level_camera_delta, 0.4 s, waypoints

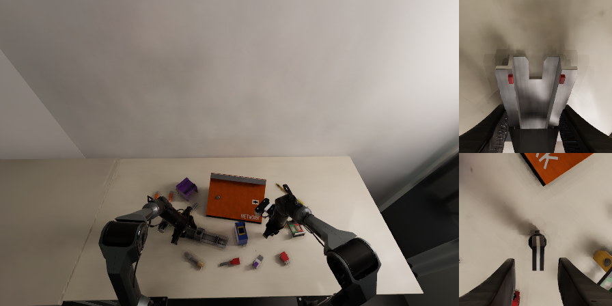R 208 847 339, -1 100 1, 70 0 72, 37. L -150 906 342, 48 87 -12, 27 -1 96, 44. Camera 926, 2 74 67, 100 -2 0

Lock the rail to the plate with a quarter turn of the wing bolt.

R501538500499501499499 L500500500500500500456
